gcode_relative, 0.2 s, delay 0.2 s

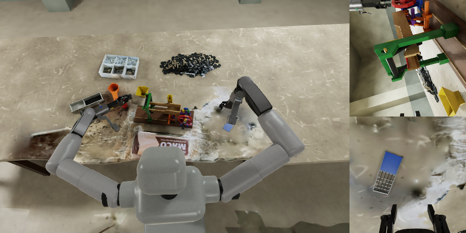R 465 -345 126, 15 5 -99, 30 95 10, 56. L 566 222 151, 52 -85 -6, 17 17 -97, 20. Camera -122 -22 1145, 48 -1 -88, -5 -100 -1

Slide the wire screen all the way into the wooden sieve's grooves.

T1 G91 G1 X0.9 Y-22.0 Z-19.6 A-1.1 B3.3 C-7.2 S65.1
T2 G91 G1 X0.0 Y0.0 Z0.0 A0.0 B0.0 C0.0 S20.7
